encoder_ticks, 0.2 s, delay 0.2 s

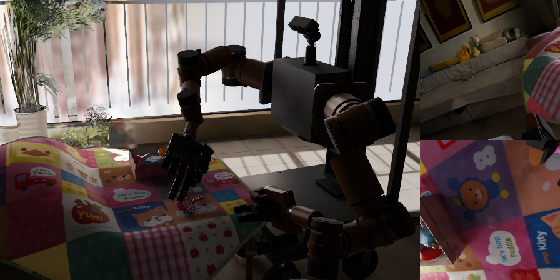R joints -6 93 1 -46 12 10 52, 493 91 79, 13 -17 -98, -87 -49 -3, 136, tips -96 -51 165, -171 -196 128, -146 -219 125, -37 -90 43, -19 -109 34. L joints -68 -59 -157 89 -123 -121 -22, 429 512 100, 91 2 -40, 16 -94 31, 151, tips -95 46 167, -184 208 114, -159 232 111, -37 91 42, -19 109 34. Camera 942 1615 843, -32 -88 -34, -94 34 0
1980,3105,2054,1528,2183,2167,2640,136,-96,-51,165,-171,-196,128,-146,-219,125,-37,-90,43,-19,-109,34,1280,1379,262,3060,654,668,1800,151,-95,46,167,-184,208,114,-159,232,111,-37,91,42,-19,109,34

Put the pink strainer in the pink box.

1928,3108,2102,1546,2121,2151,2630,136,-96,-52,164,-171,-196,128,-147,-219,125,-37,-90,42,-19,-109,34,1280,1379,262,3060,654,668,1800,151,-94,46,167,-184,208,114,-159,231,111,-37,91,42,-19,109,34
